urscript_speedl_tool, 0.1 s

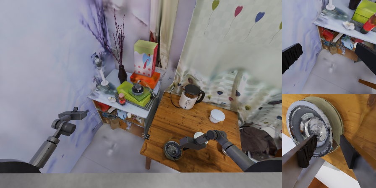R 316 1027 321, -41 91 1, 91 41 -7, 39. L -515 866 578, 2 66 75, 100 -3 -1, 96. Base. Camera 1104, -1 75 66, 100 1 0

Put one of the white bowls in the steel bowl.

speedl(in_tool([-0.002, -0.020, -0.046, 0.00, 0.00, 0.00]), a=5) # right
rq_move(149) # right
speedl(in_tool([0.000, 0.000, 0.000, 0.00, 0.00, 0.00]), a=5) # left
rq_move(0) # left
set_base([0.000, 0.000, 0.00])
